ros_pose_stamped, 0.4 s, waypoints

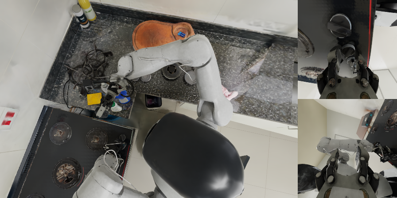R 404 61 381, -14 99 6, 24 9 -97, 54. L 271 255 -11, 0 0 -100, -100 -9 0, 38. Camera 197 -8 1010, 11 -17 -98, -83 -56 0
right_pose: {position: {x: 0.4043, y: 0.0606, z: 0.3807}, orientation: {x: -0.672, y: -0.133, z: -0.040, w: 0.727}}
right_gripper: {position: 0.0537}
left_pose: {position: {x: 0.2712, y: 0.2546, z: -0.0107}, orientation: {x: -0.739, y: 0.673, z: 0.000, w: 0.002}}
left_gripper: {position: 0.0383}

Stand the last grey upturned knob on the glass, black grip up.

right_pose: {position: {x: 0.4044, y: 0.0605, z: 0.3808}, orientation: {x: -0.672, y: -0.133, z: -0.041, w: 0.727}}
right_gripper: {position: 0.0543}
left_pose: {position: {x: 0.2713, y: 0.2546, z: -0.0108}, orientation: {x: -0.740, y: 0.673, z: 0.000, w: 0.002}}
left_gripper: {position: 0.0542}
